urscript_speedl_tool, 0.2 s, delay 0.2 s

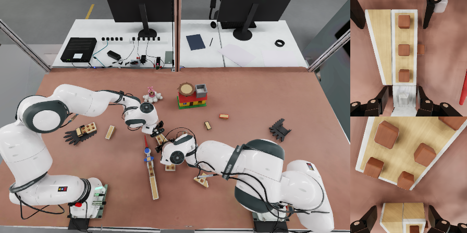R -87 1036 302, -25 86 45, -87 0 -48, 83. L -150 1032 391, 1 100 0, -88 1 -48, 50. Camera 1046, -1 90 44, 100 1 0

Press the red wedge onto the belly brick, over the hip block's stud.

speedl(in_tool([-0.006, -0.015, -0.142, 0.01, -0.01, 0.10]), a=5) # right
rq_move(14) # right
speedl(in_tool([0.004, -0.006, -0.127, 0.00, 0.00, 0.00]), a=5) # left
rq_move(110) # left
